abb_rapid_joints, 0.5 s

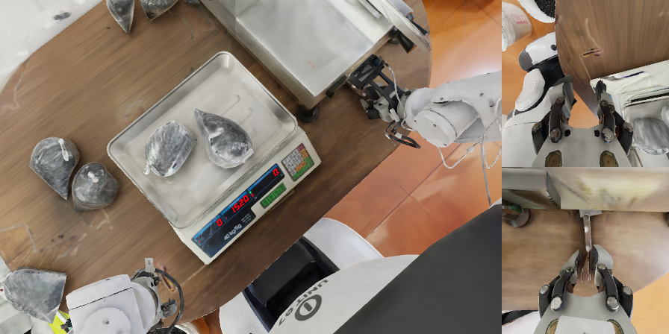R joints -69 8 22 -121 -2 27 2, 291 -419 20, 55 -3 -83, 5 -100 7, 18. L joints -14 -31 27 -132 -153 34 64, 260 199 132, 0 0 -100, 94 -35 0, 38. Camera 225 -1 875, 14 -12 -98, -65 -76 0
T_ROB_R: MoveAbsJ [-69.2,8.1,22.0,-121.4,-2.0,27.2,1.7], vmax, fine, tool0;
T_ROB_R: g_MoveTo 17.9;
T_ROB_L: MoveAbsJ [-14.3,-31.3,26.6,-131.6,-152.6,34.3,64.0], vmax, fine, tool0;
T_ROB_L: g_MoveTo 38.2;

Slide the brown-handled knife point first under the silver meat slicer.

T_ROB_R: MoveAbsJ [-67.9,4.7,24.5,-118.6,-3.7,27.4,6.2], vmax, fine, tool0;
T_ROB_R: g_MoveTo 0.3;
T_ROB_L: g_MoveTo 38.4;
